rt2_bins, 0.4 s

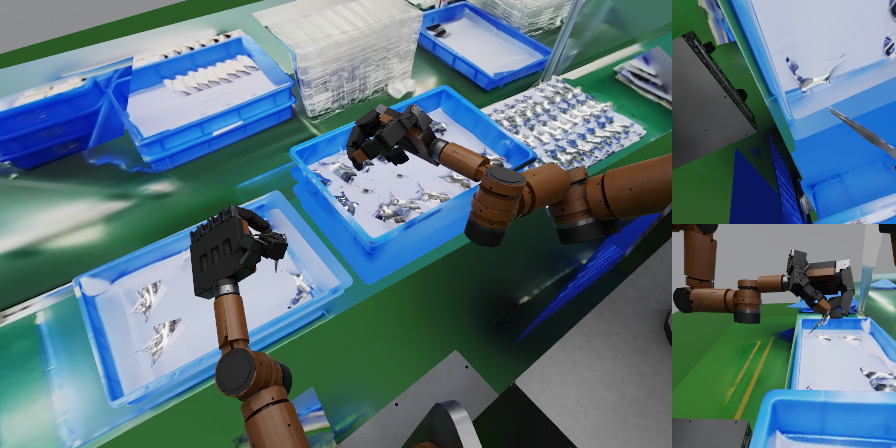R 518 -77 360, 1 95 -31, -73 22 65, 30, tips -94 -78 145, -89 -105 145, -65 -122 143, -37 -90 42, -19 -109 34. L 510 146 252, -9 -74 -66, 95 15 -29, 0, tips -102 89 132, -85 96 131, -43 76 98, -37 91 42, -18 109 34. Camera -5 353 986, 50 -36 -79, -59 -81 0

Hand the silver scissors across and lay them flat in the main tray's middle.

0 119 147 139 180 134 137 215 128 127 127 131 132 127 130 132 127 128 128 128 128 128 128 127 60 184 54 185 145 255 128 128 128 128 128 128 128 128 128 128 128 128 128 128 128
